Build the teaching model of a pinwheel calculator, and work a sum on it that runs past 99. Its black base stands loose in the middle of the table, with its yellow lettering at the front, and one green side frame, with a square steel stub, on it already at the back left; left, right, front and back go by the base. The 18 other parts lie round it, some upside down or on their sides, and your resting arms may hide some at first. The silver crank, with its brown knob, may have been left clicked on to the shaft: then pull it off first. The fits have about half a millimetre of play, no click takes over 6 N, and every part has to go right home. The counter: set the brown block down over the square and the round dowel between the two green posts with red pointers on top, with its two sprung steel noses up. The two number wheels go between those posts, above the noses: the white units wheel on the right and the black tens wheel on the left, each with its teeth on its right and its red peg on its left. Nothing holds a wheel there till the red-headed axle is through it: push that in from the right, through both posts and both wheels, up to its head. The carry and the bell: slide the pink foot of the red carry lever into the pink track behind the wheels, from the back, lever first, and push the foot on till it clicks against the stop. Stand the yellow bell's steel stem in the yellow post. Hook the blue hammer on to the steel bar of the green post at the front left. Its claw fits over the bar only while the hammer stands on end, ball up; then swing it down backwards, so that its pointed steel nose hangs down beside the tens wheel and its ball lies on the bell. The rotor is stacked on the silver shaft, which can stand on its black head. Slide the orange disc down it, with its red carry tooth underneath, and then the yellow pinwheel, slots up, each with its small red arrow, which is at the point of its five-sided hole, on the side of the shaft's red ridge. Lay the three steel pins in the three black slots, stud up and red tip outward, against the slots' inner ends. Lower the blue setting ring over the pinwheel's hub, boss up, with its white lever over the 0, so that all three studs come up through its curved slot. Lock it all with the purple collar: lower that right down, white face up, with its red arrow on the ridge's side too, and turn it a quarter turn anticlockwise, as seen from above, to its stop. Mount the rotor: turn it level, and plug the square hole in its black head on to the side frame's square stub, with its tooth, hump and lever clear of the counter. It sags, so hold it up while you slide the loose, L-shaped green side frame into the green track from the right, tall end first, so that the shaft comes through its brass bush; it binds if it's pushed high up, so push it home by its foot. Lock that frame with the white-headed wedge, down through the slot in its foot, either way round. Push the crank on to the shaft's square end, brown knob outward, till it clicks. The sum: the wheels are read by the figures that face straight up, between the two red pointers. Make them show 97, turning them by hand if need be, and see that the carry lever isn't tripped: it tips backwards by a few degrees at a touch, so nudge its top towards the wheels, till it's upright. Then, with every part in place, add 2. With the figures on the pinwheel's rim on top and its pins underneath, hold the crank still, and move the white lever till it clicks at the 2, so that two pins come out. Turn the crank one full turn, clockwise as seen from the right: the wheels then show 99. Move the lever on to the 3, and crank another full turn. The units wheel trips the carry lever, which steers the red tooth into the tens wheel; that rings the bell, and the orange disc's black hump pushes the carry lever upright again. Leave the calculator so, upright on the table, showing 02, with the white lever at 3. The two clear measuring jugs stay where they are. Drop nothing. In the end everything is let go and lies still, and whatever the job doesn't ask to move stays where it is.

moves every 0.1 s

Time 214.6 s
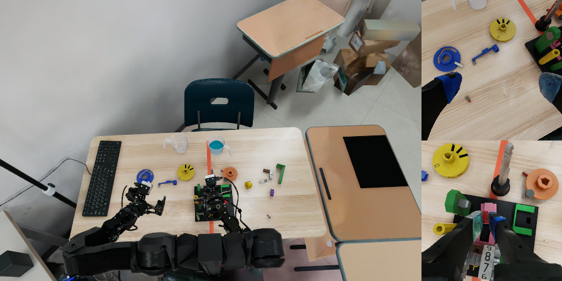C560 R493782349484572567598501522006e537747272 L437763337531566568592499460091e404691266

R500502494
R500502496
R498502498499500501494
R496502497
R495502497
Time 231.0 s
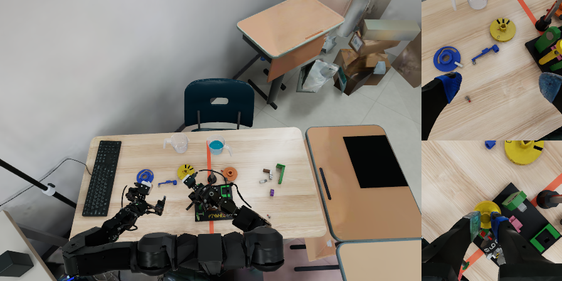C560 R475778339463587533567501574011e541742294 L437763337531566568592499460091e404691266

R502502501
R502503501500499500490
R502503500
R502504500e506497504
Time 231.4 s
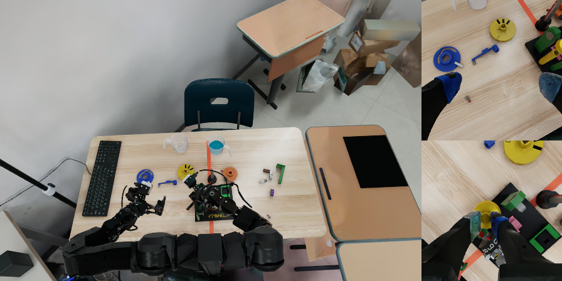C560 R475778340462587532567502574011e541742294 L437763337531566568592499460091e404691266

R501504499e506497505
R502504500
R500504500
R501503500
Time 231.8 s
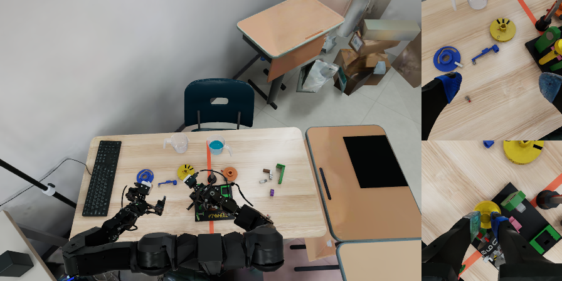C560 R476780340462587533567501574011e542741295 L437763337531566568592499460091e404691266

hold
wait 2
R500503499
R500506499
R500508500
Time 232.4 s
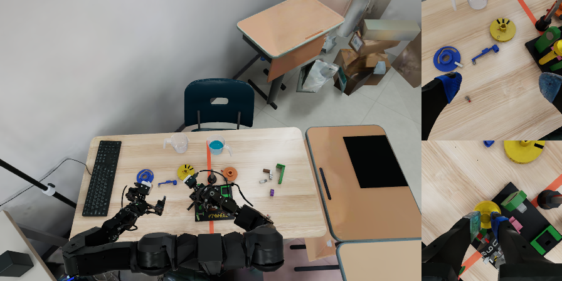C560 R476781340462587532567502574011e542741295 L437763337531566568592499460091e404691266

R499508500
R499507501
R500507501
R500504501
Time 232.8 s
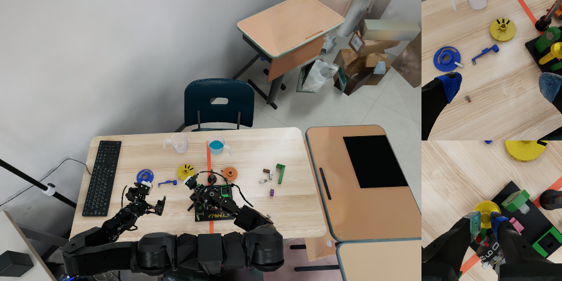C560 R476783340462587532567502575011e542741295 L437763337531566568592499460091e404691266

R500502501
hold
hold
R501502501
R501501501
R500500500
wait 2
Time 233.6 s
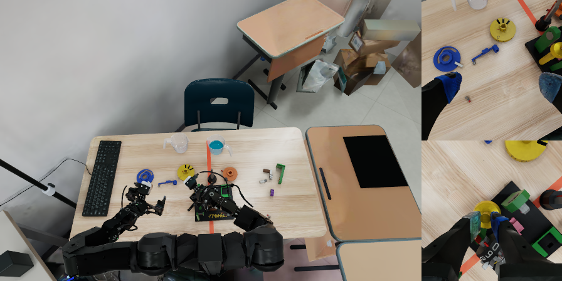C560 R476783340462587532567501575011e542741295 L437763337531566568592499460091e404691266

hold
R501499502500500500514
R502498504501499501513
R501498503500499501509
hold
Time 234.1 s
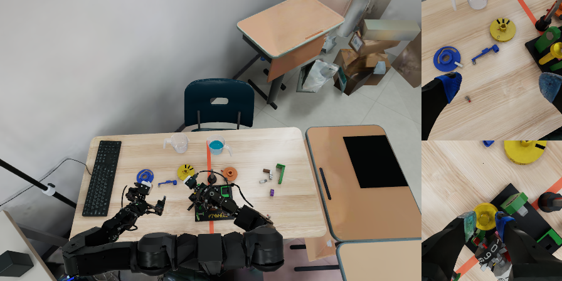C560 R475783341461586533566501575022e542741295 L437763337531566568592499460091e404691266

hold
hold
hold
hold
hold
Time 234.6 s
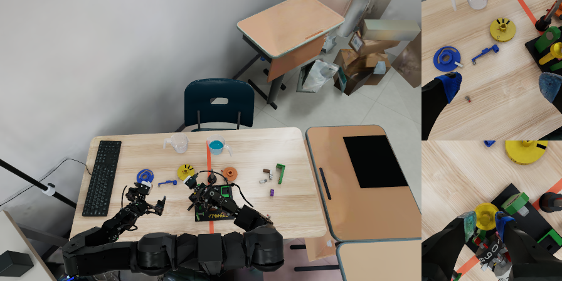C560 R475783340461586532566502575022e542741295 L437763337531566568592499460091e404691266

hold
R505490496 L501505504497493500466
R510480492 L502510508494485499466
R517474493503504502500 L507511510494484497479
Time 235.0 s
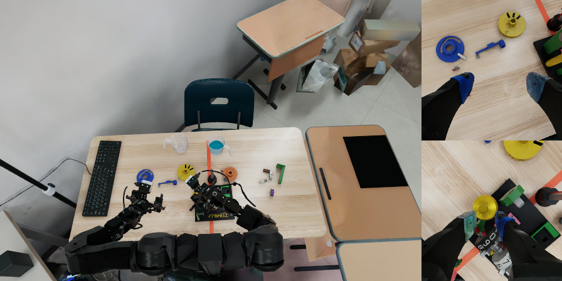C560 R479778339462586533566501575022e546741294 L436767338521570568596497474060e404695267

R523475494505507504500 L508510512495486497495
R519484494504505503500 L506507510496490498500
R522487497504505503540 L505507510497491499500
R529487499505507504540 L504509511497489499500
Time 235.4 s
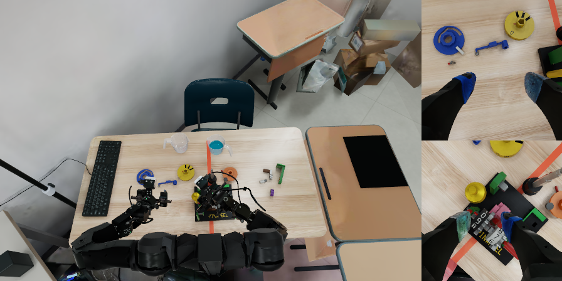C560 R488772337462583541572499569046e555740289 L438770341511574566599494490058e405703271

R533488499505509504540 L505510512496488498500
R531489498504508504536 L505511512496488499500
R532490499504507505523 L504511514496488499500e511532508
R534492501505507504509 L505513513496488498500e514533507
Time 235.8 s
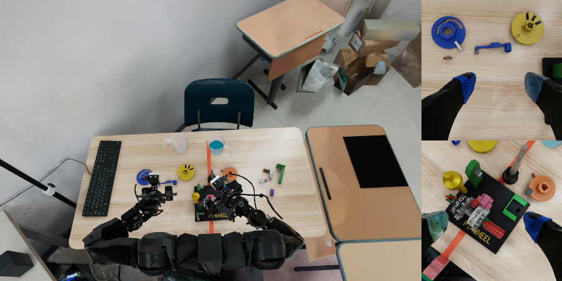C560 R502768337462578550580500561090e567736280 L440775347501578563599493507058e408714275

R534493501505507503500 L503514512496487498500
R534494501504507504500 L503518510494487499500
R534495501504507503500 L504515512495488499500
R535496501505507503500 L504516511495485496500
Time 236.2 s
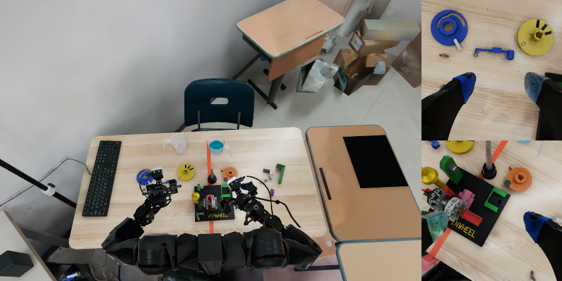C560 R517766338464573559586500552091e577727271 L442780352491581557597494523058e419730277

R534496501505507504500 L502520508494485496500
R534497501504507503500 L503518510495486497500
R534497501503505502500 L502519510495487498500
R536498501502504501500 L503519510495487497500
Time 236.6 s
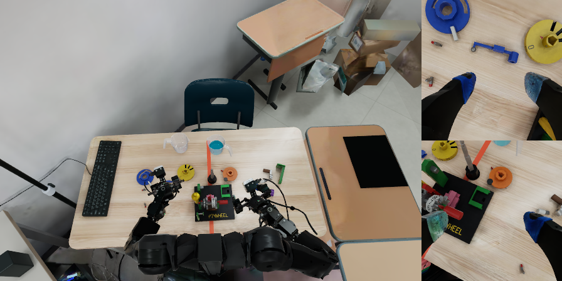C560 R530764339466567566589502545091e583716265 L443788355483586549591494541058e433741280

R537500502501504500500e510475489 L501517511495487498500
R535500502e508477492 L501517511495487498500
R531499502 L501516510495488498500
R527498502 L501514508496490498500
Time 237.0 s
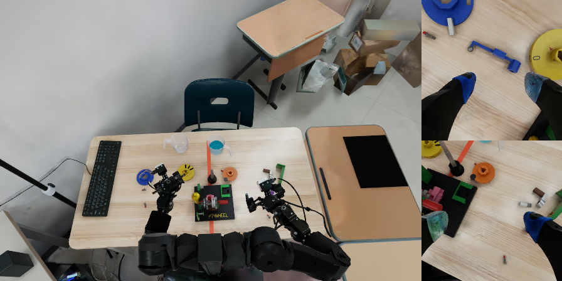C560 R543763339467567567590502543091e587707262 L443794359478589540583496555058e445744286

R522499500 L501511506497492498500
R515500500 L499507504498494499500
R507501500 L498507505499495500500
L497508505499495500500e517499509
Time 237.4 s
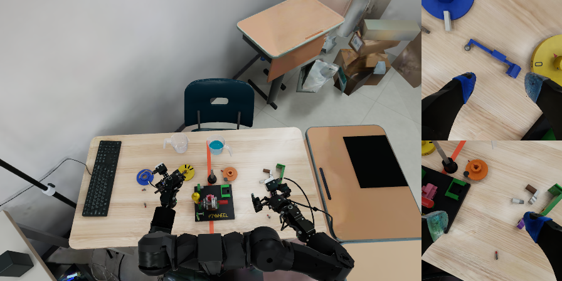C560 R548763340468567567591501542091e587704261 L443798361476590536579497561058e449744289

L498508504498496500500e517499509
L501508503498496498500
L499507504499497499500
L499506504499497500500
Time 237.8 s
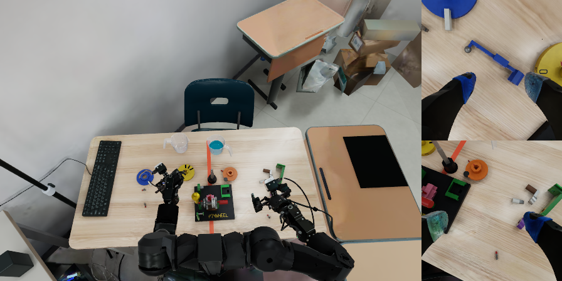C560 R548763340468567567591501542091e587704261 L442801362473591532575499566058e454743293

L500506504499497500500
L501505503
L499502501
hold
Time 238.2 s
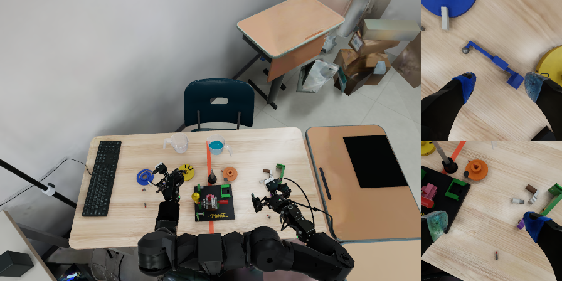C560 R548763340468567567591502542091e587704261 L442803363472591531574499567058e455742295

Le505500501
Le505500501
hold
hold
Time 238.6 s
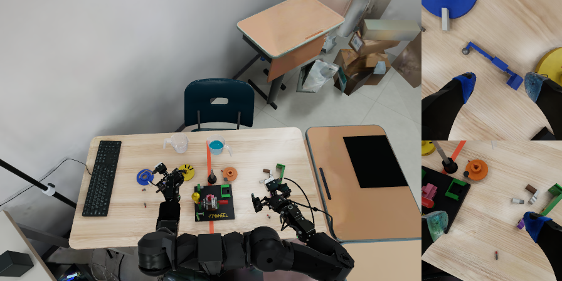C560 R548763340468567567591502542091e587704261 L441802363472591531573499568058e456742295

hold
hold
L499505502500500499500
L498510504
L498507502
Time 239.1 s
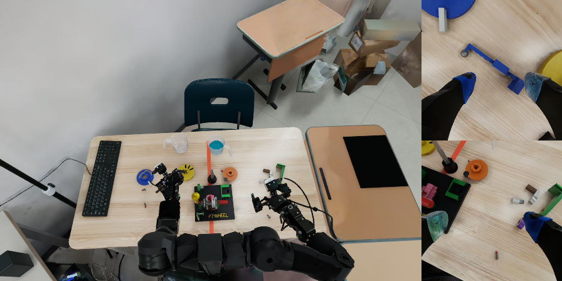C560 R548763340468567567591502542091e587704261 L441805363473591531574499568058e457741296

L499506502
L499507503
L499507502
L499507502
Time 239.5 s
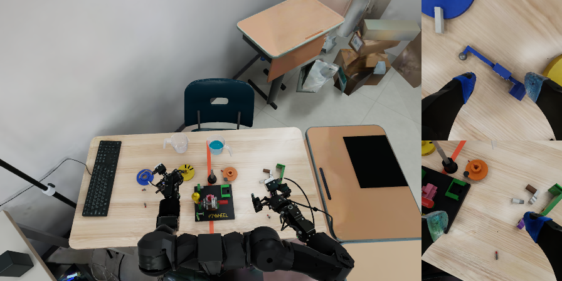C560 R548763340468567567591502542091e587704261 L440807364473591531573499568058e457740298

L499506504
L499507503
L500505502
L501503501
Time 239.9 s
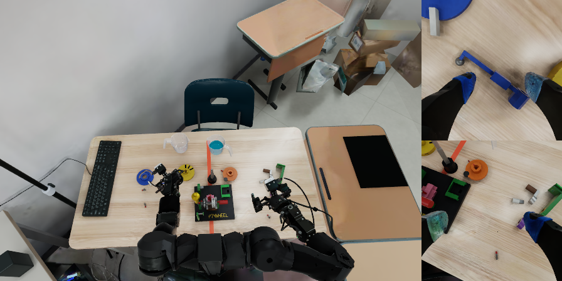C560 R548763340468567567591502542091e587704261 L439810365473591531573499568058e457738301

hold
L500499501500500499460
L500499501500500500460
L500499501500499500465
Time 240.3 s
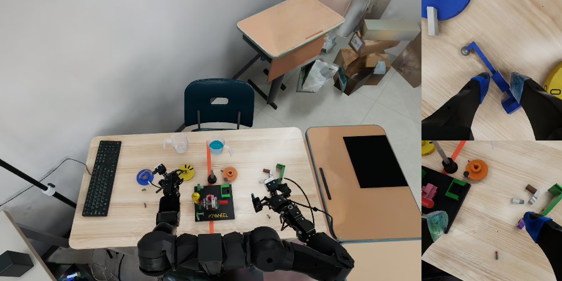C560 R548763340468567567591502542091e587704261 L440810365473591531573499568020e457738302

L500500501500499500483
L501500500500500500494
hold
hold
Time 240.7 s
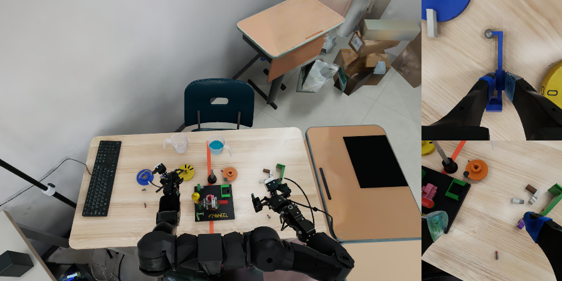C560 R548763340468567567591502542091e587704261 L440810366473591531573498568010e457737302

hold
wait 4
L500500500500500500521
L500500500500500500521
L500500500500500500513
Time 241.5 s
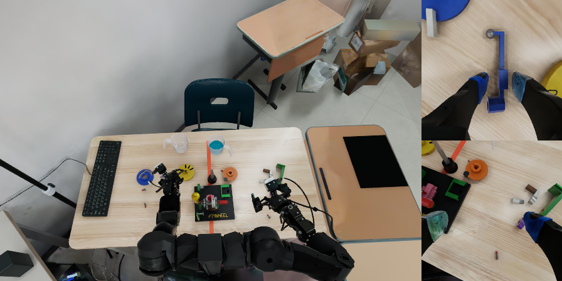C560 R548763340468567567591502542091e587704261 L440810366473591531573498568029e457737302

hold
hold
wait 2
L500499500500500500509
L500497500500500500509
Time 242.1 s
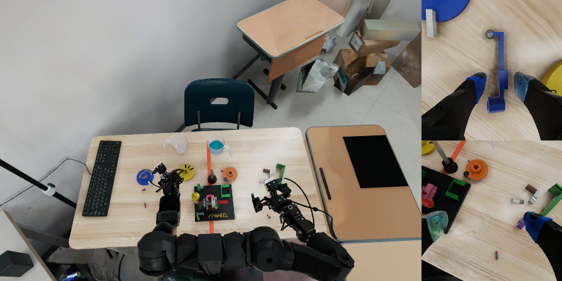C560 R548763340468567567591502542091e587704261 L440809366474591531573498568035e457738301

L503499495500500500505
L505501490
L508502487
L507500488
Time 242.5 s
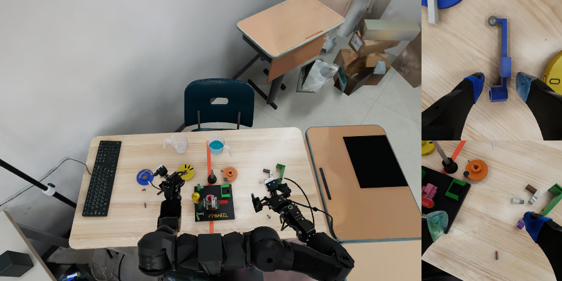C560 R548763340468567567591502542091e587704261 L442809362474591531573498568037e458741297

L505499492
L502499495
L503499495
L503499495
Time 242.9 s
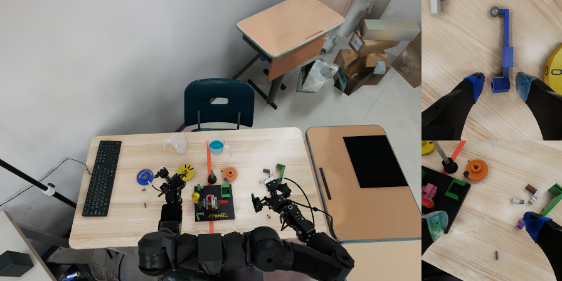C560 R548763340468567567591502542091e587704261 L443809360474591531573498568037e458742294

L505500493
L505500493
L503500496
hold
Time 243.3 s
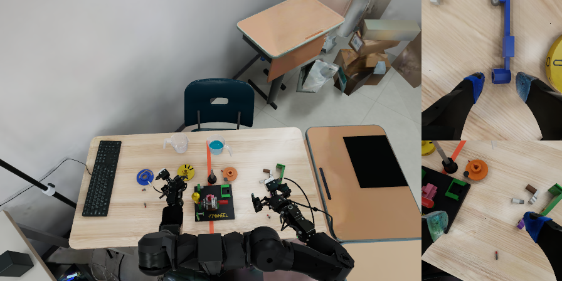C560 R548763340468567567591502542091e587704261 L445809358474591531573498568037e459744291

hold
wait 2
L499500500495500504500
L498501502491500509500
L501502505492501509500
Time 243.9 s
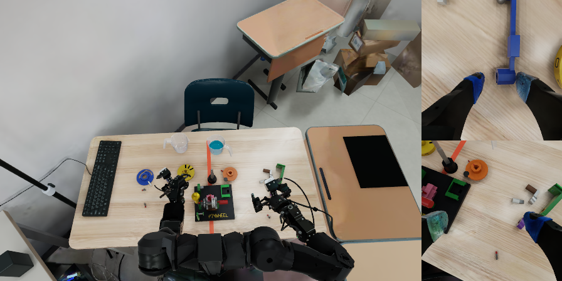C560 R548763340468567567591502542091e587704261 L444809358467591524573509568037e460742295

L502503506494501507500
L500503502496500504500
L501502500
L500501499500500500470
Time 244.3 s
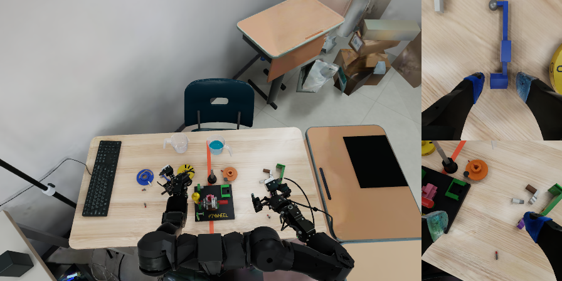C560 R548763340468567567591502542091e587704261 L444809360462590521573515567032e462738301

L500501499500500500470
L500501499500500500483
L500501500500500499490
L500500500500500499490
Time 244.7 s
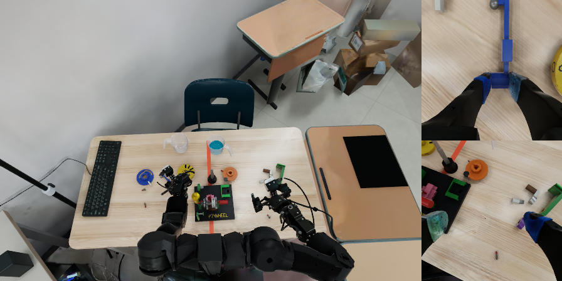C560 R548763340468567567591502542091e587704261 L444810359462590521573515567019e462738301

L500500500500499500490
hold
hold
hold
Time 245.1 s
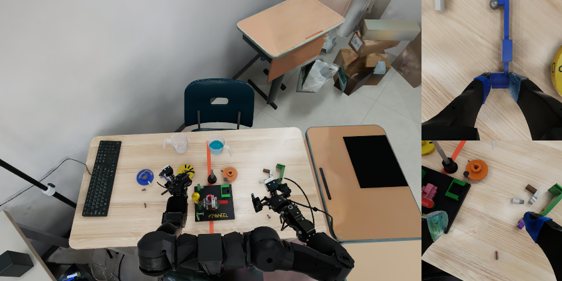C560 R548763340468567567591502542091e587704261 L444810359462590521572515567019e462738301

hold
L499496500
L499492500
L500489501
L501489502
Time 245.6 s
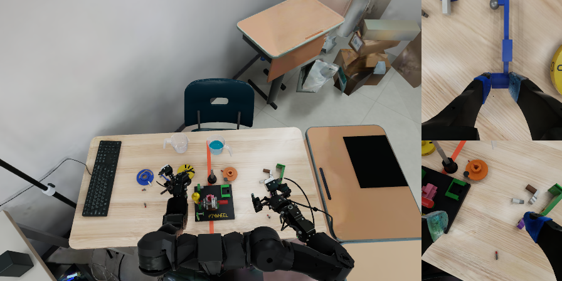C560 R548763340468567567591502542091e587704261 L444807359461590520572516567019e463739299

L501494501
L500497501
hold
hold
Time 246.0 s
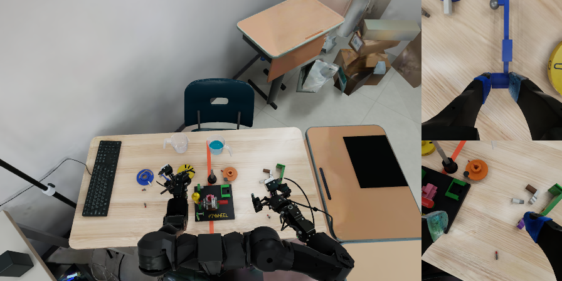C560 R548763340468567567591502542091e587704261 L444806359462590520572515567019e463740298

hold
R485485505500499500460 L501488501503502500490
R471470510500499500460 L503477501505504500490
R461459513501492503460 L507473503511507500490
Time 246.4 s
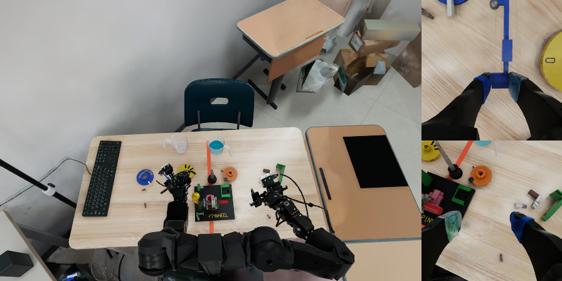C560 R544758341468568566591502542058e588703264 L445802359463590523574513566019e463742295

R462459511500487505465 L509474504515510500490
R464461511499484506478 L513473501518512500490
R463461511498483506492 L517470500520513500490
R462461514498483507500 L524464501523515500490
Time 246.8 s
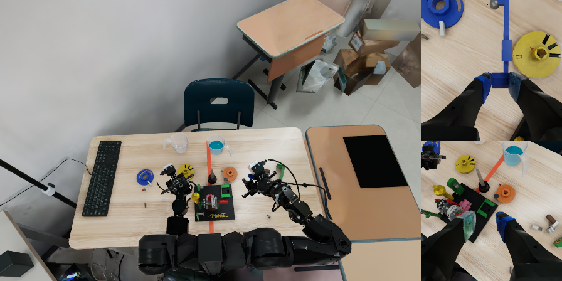C560 R529743345451568555580510559024e589704273 L450791360470581549583498555019e464747281

R459461516499483508500 L528460501525517499490
R460466516499484508500 L533458501526518499490
R460470515499484508500e468528548 L533458500526518499490e484501468
R457478516499489505500e463522547 L537459500526518499490e478500474
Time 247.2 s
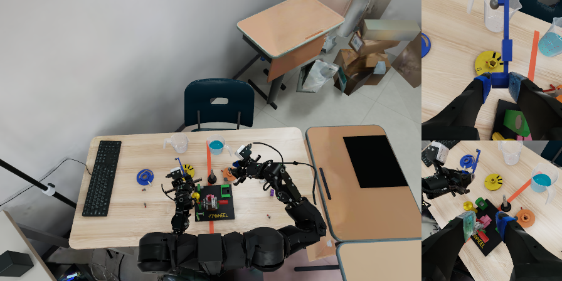C560 R511729351431562538561521576024e578720292 L464772362490553584594478525019e461748266

R454483518499494503500 L536458500527519501490
R464498515 L539461500526519499490
R475511512 L536463500526518499490
R488511506 L532468500524517499490e480499501
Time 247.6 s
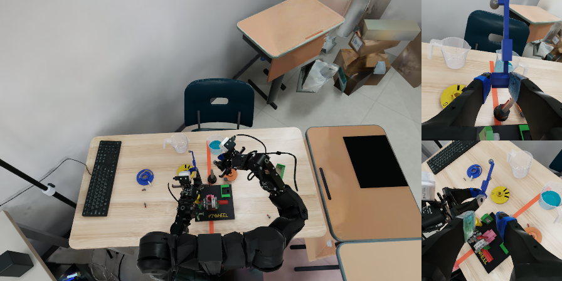C560 R499728357429561535558522579024e568723303 L479755362514517598596474491019e455748261

R495503501 L528473499521515499490e478499507
R498499500 L524480500518514501490
L521481501517513500490
L516484501516511500490
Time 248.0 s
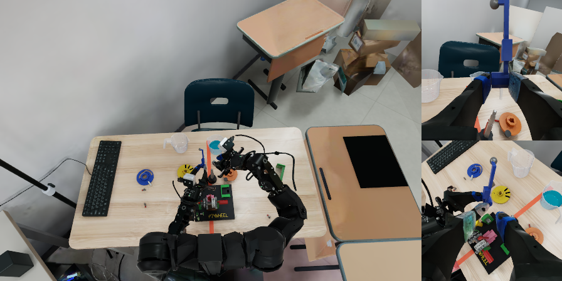C560 R498729357429561535558522579024e567723303 L488746362533491594592479466019e450747264

L514486501515510500490
L512488501515510500490
Re496504500 L511488500515510500490
Re496504500 L506494501509506500490
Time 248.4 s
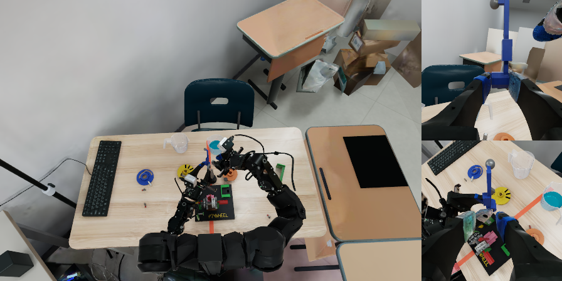C560 R497729357429561535558522579024e566724304 L493740362544472585586485451019e448747268

L503499501503502501490
hold
hold
hold
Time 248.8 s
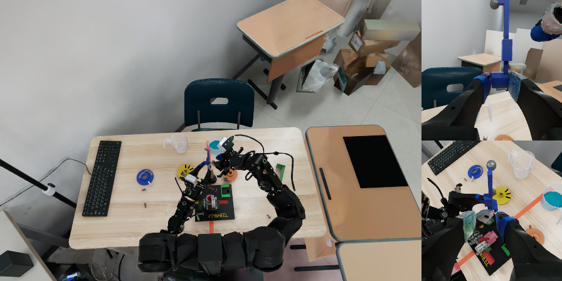C560 R497729357429561535558522579024e566724304 L493740362545471585586487450019e448747269

hold
hold
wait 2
R496504503500496501500
R492508506500493502500
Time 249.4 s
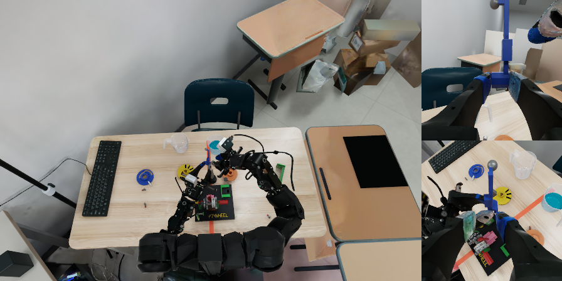C560 R497730358427561532555522581024e565725304 L493740362545471584585487450019e448747269

R495506505500497502500
R494505504500499501500
R492504504500498501500
R492505503
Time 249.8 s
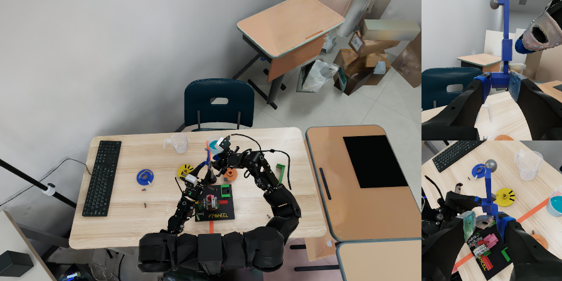C560 R494733359425560529552524582024e563726305 L493740362545471584585487450019e448747269

R497502503
R496500503
R495502503
R493503503
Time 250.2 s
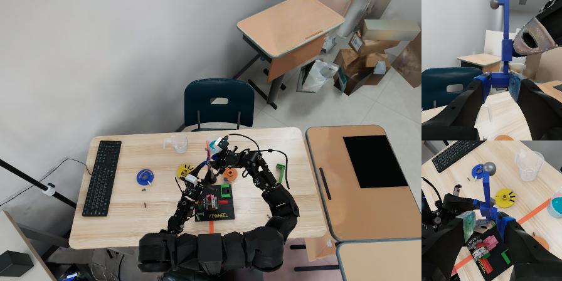C560 R493734360425560529552524582024e562726305 L493740362545471584585487450019e448747269

R494503503
R496502502
R498500502e495503500
R499499502e496503500
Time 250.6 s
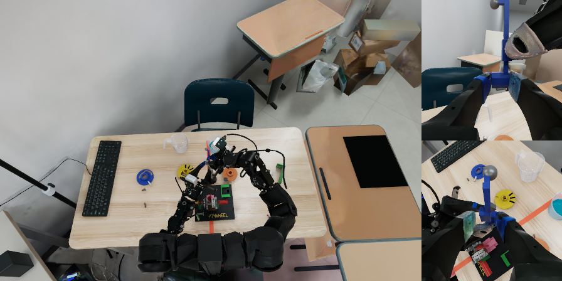C560 R491735360425560529551523583024e560727306 L493740362545471584585487450019e448747269

R499498501500500501476
R501500500500500500476
R501500501500500500489
R500499501500500500489
R500499500500500500489
R501500500
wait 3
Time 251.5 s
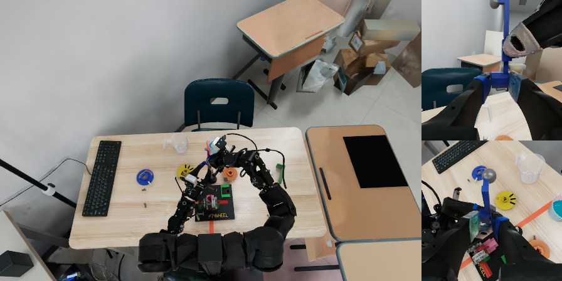C560 R491734360425559529551524583012e560727306 L493740362545471584585487450019e448747269

L500500500500500500514
L500500500500500500510
L500500500500500500506
hold
